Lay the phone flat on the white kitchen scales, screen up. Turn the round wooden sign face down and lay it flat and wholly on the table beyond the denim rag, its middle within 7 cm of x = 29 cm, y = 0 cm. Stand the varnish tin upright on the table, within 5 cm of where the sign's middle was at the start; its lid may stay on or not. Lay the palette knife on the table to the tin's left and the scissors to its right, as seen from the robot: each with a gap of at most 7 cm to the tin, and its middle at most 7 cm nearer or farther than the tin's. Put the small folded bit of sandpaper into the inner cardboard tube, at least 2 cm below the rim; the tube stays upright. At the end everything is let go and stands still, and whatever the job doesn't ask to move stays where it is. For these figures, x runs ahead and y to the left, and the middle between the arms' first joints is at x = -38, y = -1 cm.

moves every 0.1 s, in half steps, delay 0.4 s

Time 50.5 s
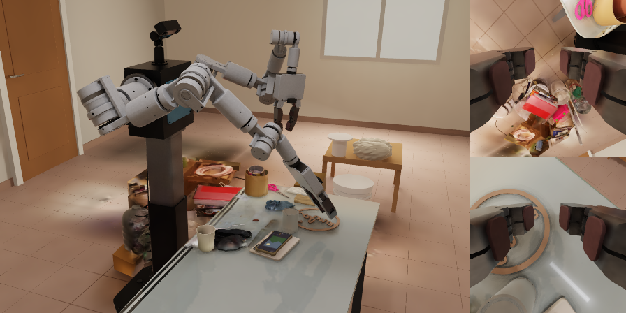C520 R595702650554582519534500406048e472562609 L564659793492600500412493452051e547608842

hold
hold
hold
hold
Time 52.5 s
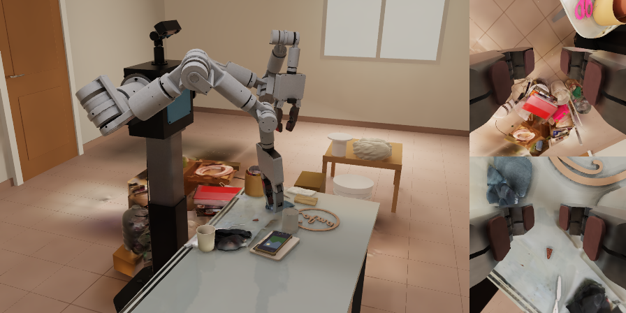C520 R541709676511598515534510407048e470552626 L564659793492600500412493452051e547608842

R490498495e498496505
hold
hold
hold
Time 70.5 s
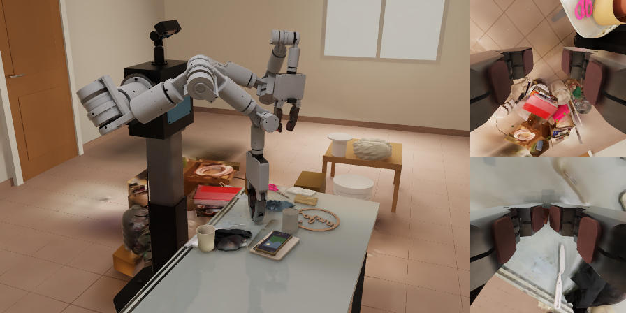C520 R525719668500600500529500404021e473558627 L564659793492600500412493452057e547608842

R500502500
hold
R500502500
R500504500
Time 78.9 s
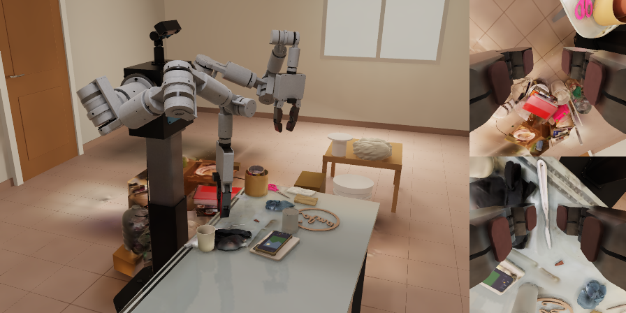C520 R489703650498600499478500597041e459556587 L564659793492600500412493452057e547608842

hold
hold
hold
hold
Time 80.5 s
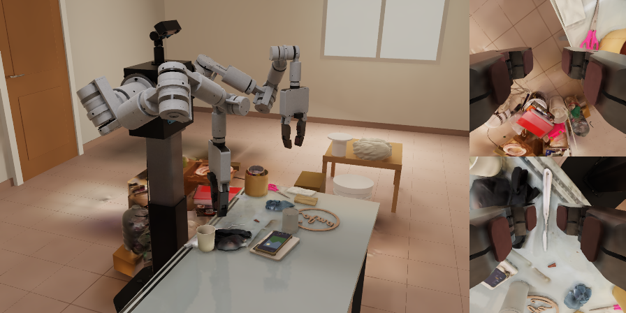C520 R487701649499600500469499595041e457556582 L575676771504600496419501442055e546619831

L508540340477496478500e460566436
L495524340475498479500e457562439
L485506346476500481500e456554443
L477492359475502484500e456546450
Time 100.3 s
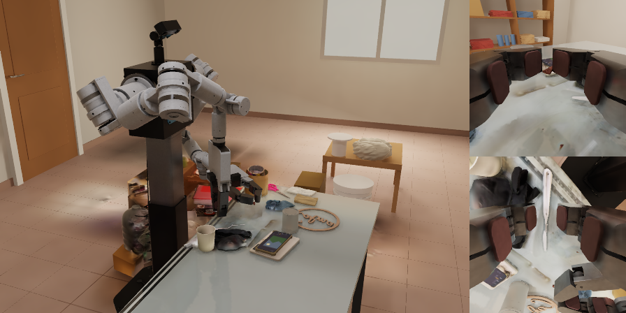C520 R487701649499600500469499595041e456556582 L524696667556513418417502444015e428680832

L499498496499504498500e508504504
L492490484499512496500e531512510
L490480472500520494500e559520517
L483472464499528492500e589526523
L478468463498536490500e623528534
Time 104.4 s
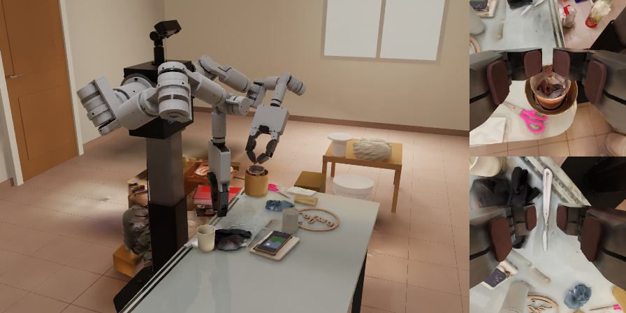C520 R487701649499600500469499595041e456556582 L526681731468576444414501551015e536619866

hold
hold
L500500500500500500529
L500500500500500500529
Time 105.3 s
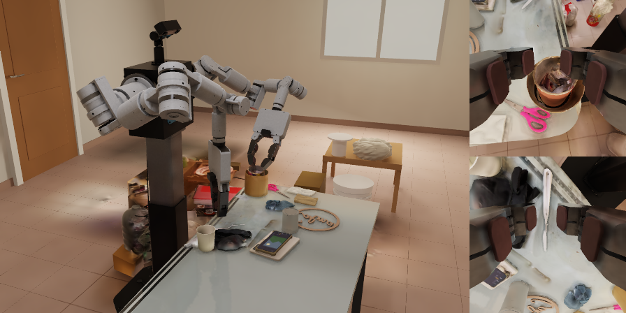C520 R487701649499600500469499595041e456556582 L528685732468576444414501550045e535621867

hold
hold
hold
hold
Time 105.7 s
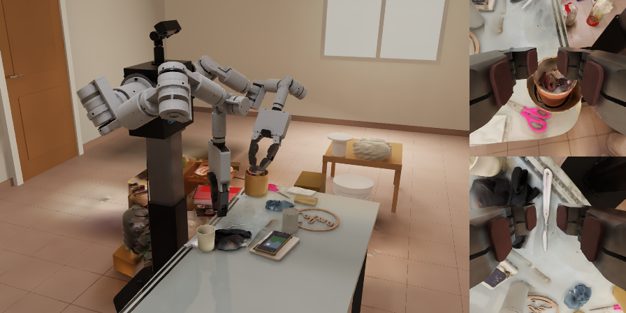C520 R487701649499600500469499595041e456556582 L528685732468576444414501550042e535621867

hold
hold
hold
hold
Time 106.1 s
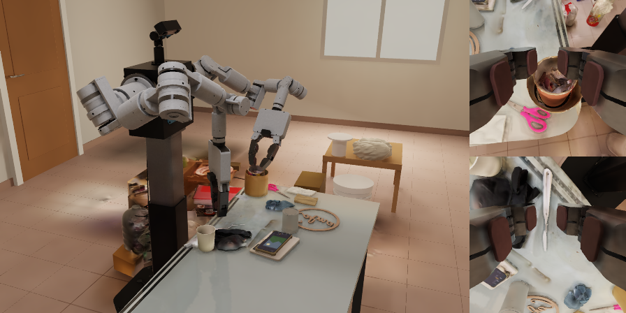C520 R487701649499600500469499595041e456556582 L528685732468576444414501550041e535621867

hold
hold
L500490500
L500480500
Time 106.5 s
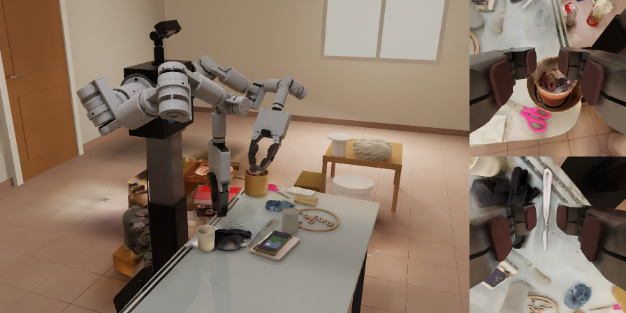C520 R487701649499600500469499595041e456556582 L528685732468576444414501550045e535621867

L500472500
L500466500
L502480499
L502496499
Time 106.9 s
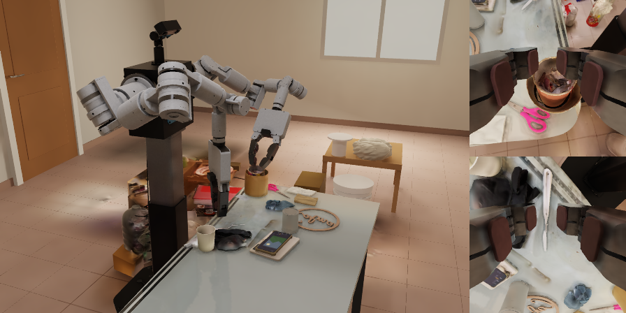C520 R487701649499600500469499595041e456556582 L528684732468576444414501550040e535620867

hold
hold
hold
hold
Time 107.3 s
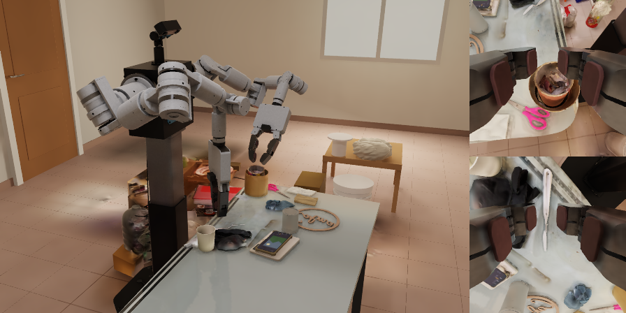C520 R487701649499600500469499595041e456556582 L528679732468576444414501550042e536618866

hold
hold
hold
hold
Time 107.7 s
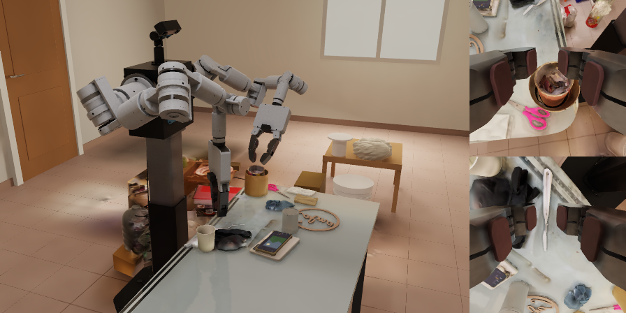C520 R487701649499600500469499595041e456556582 L528679732468576444414501550044e536618866

hold
hold
hold
hold
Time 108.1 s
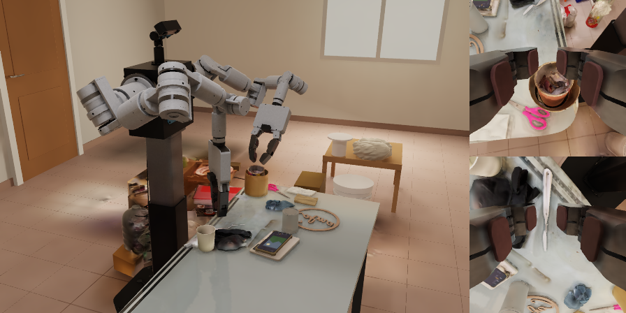C520 R487701649499600500469499595041e456556582 L528679732468576444414501550040e536618866

hold
hold
hold
hold
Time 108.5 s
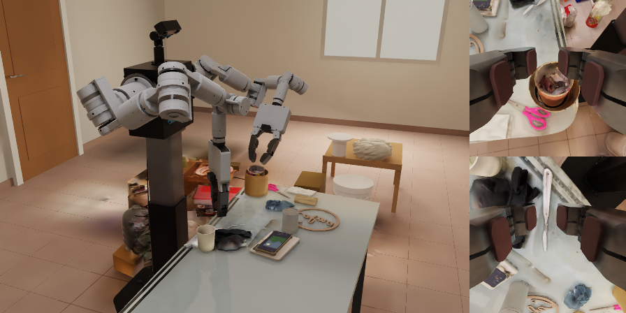C520 R487701649499600500469499595041e456556582 L528679732468576444414501550043e536618866

hold
hold
hold
hold
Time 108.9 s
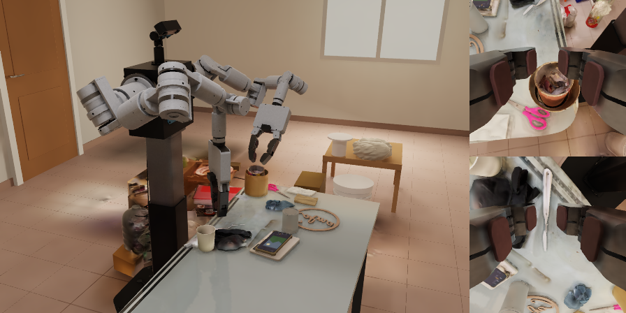C520 R487701649499600500469499595041e456556582 L528679732468576444414501550045e536618866

hold
hold
hold
hold
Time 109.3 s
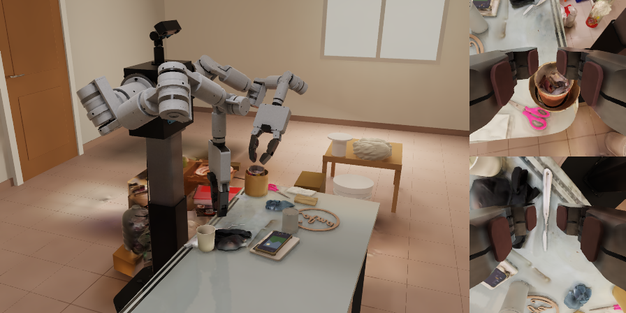C520 R487701649499600500469499595041e456556582 L528679732468576444414501550040e536618866

hold
hold
hold
hold
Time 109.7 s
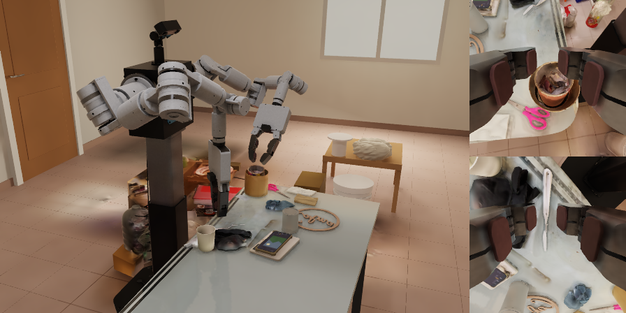C520 R487701649499600500469499595041e456556582 L528679732468576444414501550043e536618866

hold
hold
hold
hold
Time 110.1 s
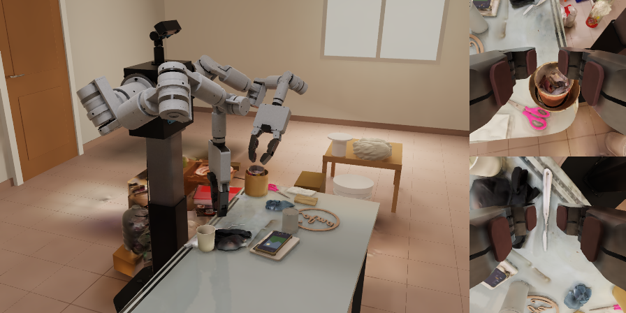C520 R487701649499600500469499595041e456556582 L528679732468576444414501550045e536618866

hold
hold
hold
hold
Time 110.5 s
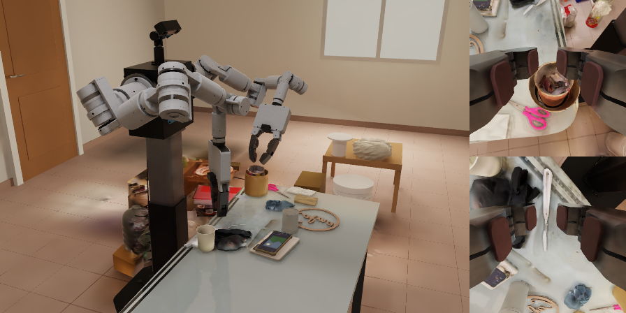C520 R487701649499600500469499595041e456556582 L528679732468576444414501550040e536618866

hold
hold
hold
hold
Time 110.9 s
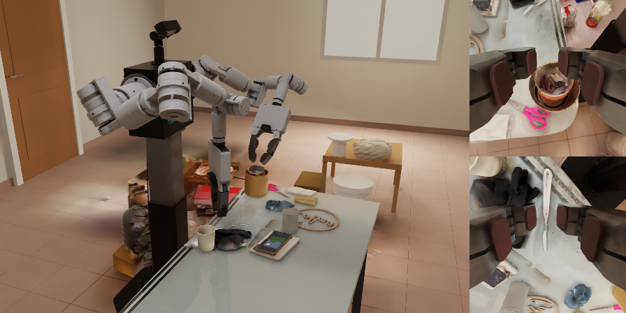C520 R487701649499600500469499595041e456556582 L528679732468576444414501550043e536618866

hold
hold
hold
hold
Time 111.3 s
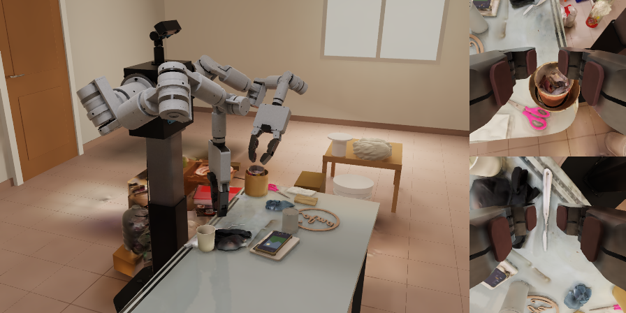C520 R487701649499600500469499595041e456556582 L528679732468576444414501550045e536618866

hold
hold
hold
hold
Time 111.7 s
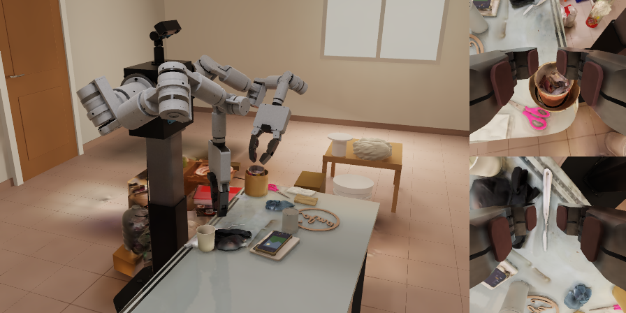C520 R487701649499600500469499595041e456556582 L528679732468576444414501550040e536618866

hold
hold
hold
hold
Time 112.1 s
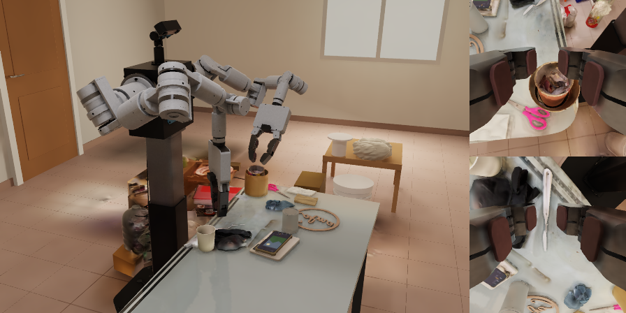C520 R487701649499600500469499595041e456556582 L528679732468576444414501550043e536618866

hold
hold
hold
hold
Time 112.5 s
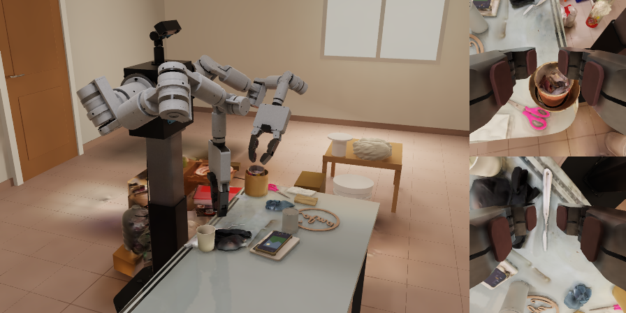C520 R487701649499600500469499595041e456556582 L528679732468576444414501550045e536618866

hold
hold
hold
hold
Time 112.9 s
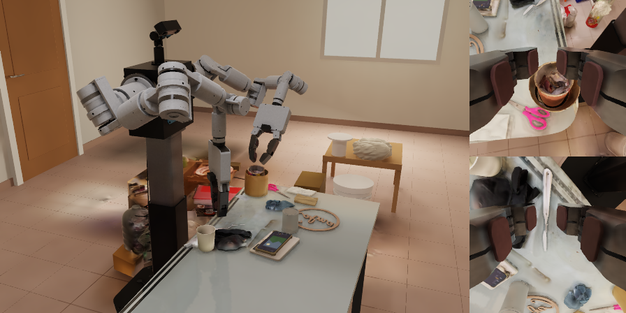C520 R487701649499600500469499595041e456556582 L528679732468576444414501550040e536618866

hold
hold
hold
hold
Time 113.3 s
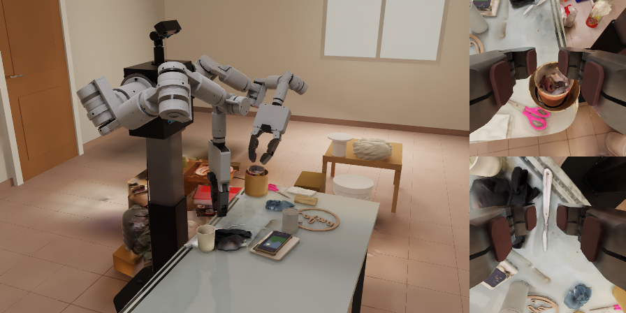C520 R487701649499600500469499595041e456556582 L528679732468576444414501550043e536618866

hold
hold
hold
hold
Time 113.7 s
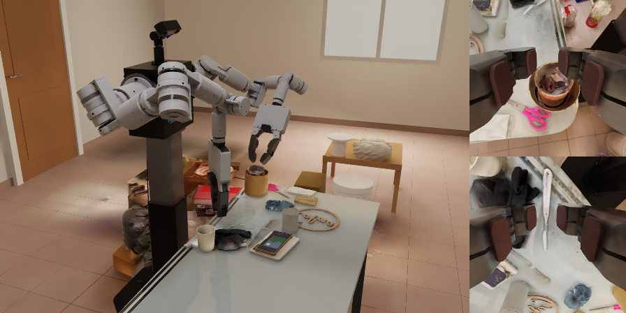C520 R487701649499600500469499595041e456556582 L528679732468576444414501550045e536618866

hold
hold
hold
hold
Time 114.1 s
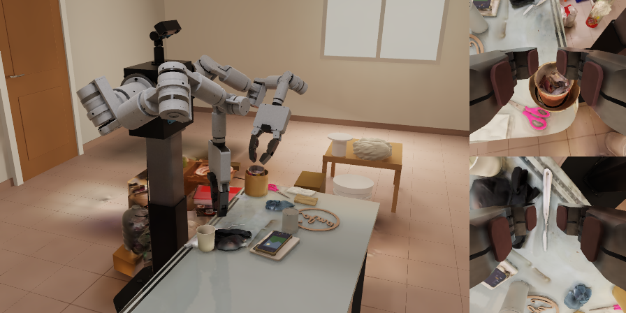C520 R487701649499600500469499595041e456556582 L528679732468576444414501550040e536618866

hold
hold
hold
hold
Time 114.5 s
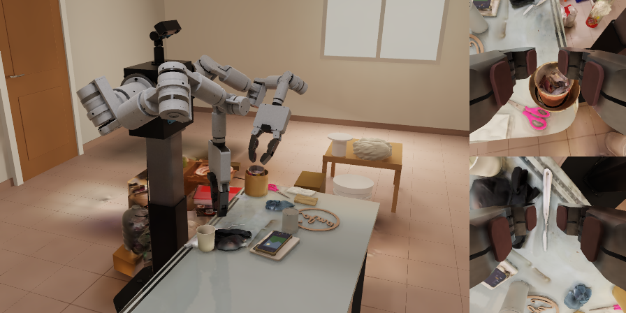C520 R487701649499600500469499595041e456556582 L528679732468576444414501550043e536618866

hold
hold
hold
hold
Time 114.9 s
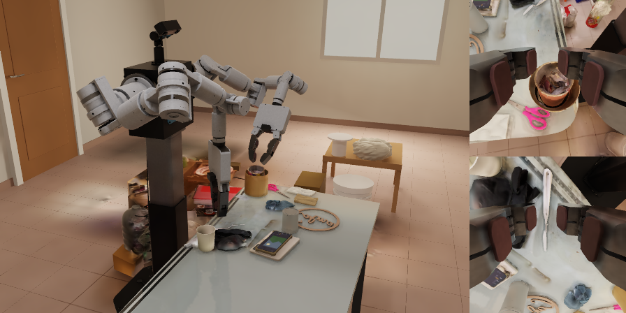C520 R487701649499600500469499595041e456556582 L528679732468576444414501550045e536618866

hold
hold
hold
hold
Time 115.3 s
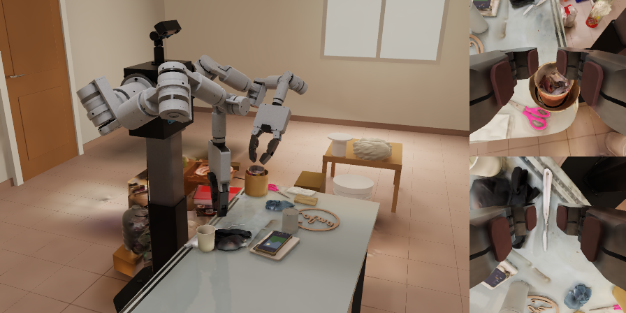C520 R487701649499600500469499595041e456556582 L528679732468576444414501550040e536618866

hold
hold
hold
hold
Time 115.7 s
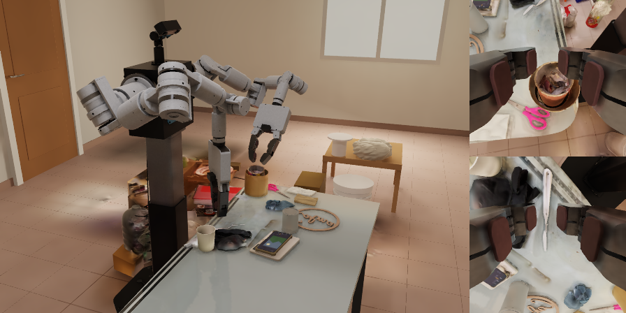C520 R487701649499600500469499595041e456556582 L528679732468576444414501550043e536618866

hold
hold
hold
hold
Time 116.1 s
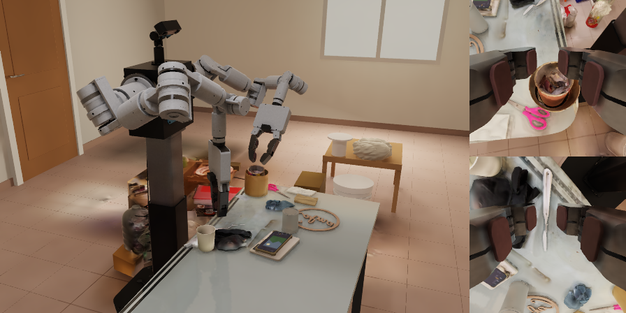C520 R487701649499600500469499595041e456556582 L528679732468576444414501550044e536618866

hold
hold
hold
hold
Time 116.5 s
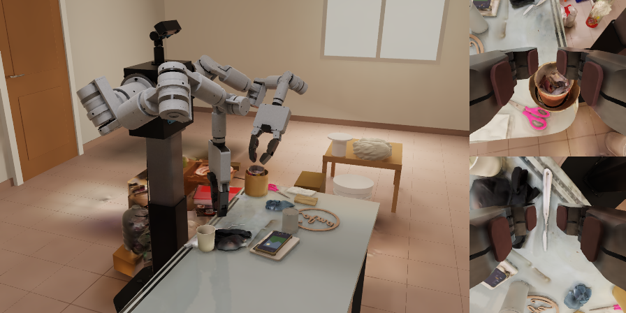C520 R487701649499600500469499595041e456556582 L528679732468576444414501550040e536618866

hold
hold
hold
hold
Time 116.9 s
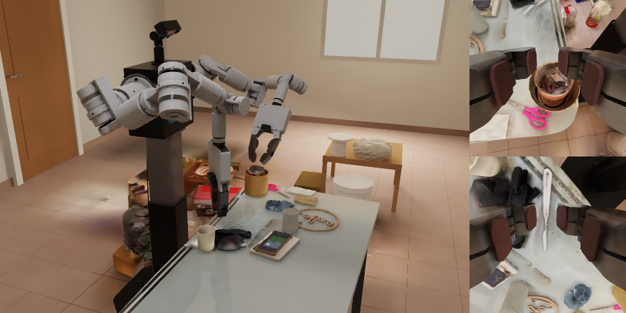C520 R487701649499600500469499595041e456556582 L528679732468576444414501550043e536618866

hold
hold
hold
hold
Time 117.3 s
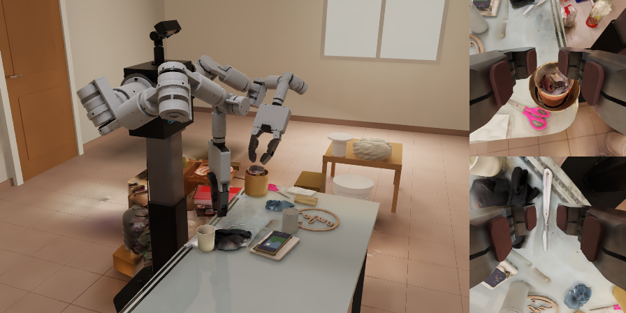C520 R487701649499600500469499595041e456556582 L528679732468576444414501550044e536618866

hold
hold
hold
hold
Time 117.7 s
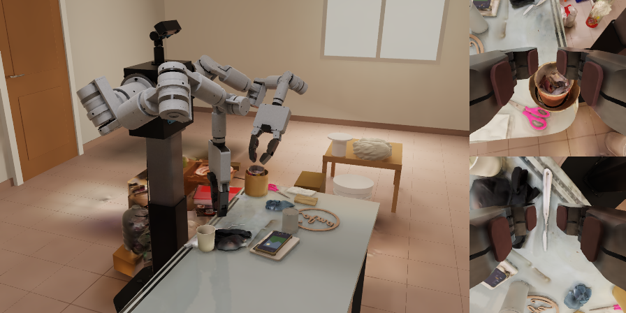C520 R487701649499600500469499595041e456556582 L528679732468576444414501550040e536618866

hold
hold
hold
hold
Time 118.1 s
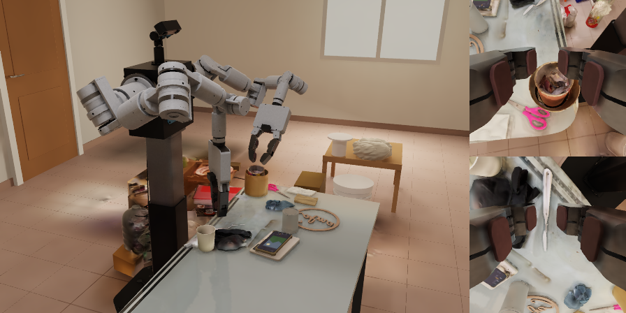C520 R487701649499600500469499595041e456556582 L528679732468576444414501550043e536618866

hold
hold
hold
hold
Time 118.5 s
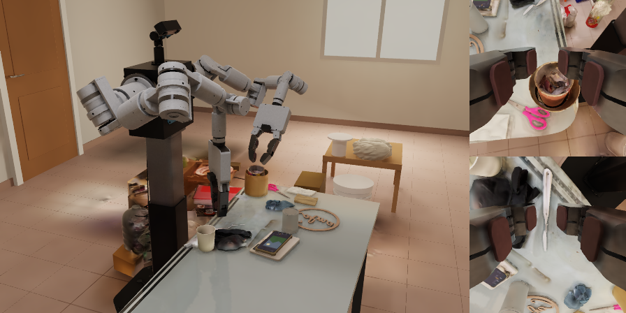C520 R487701649499600500469499595041e456556582 L528679732468576444414501550045e536618866

hold
hold
hold
hold
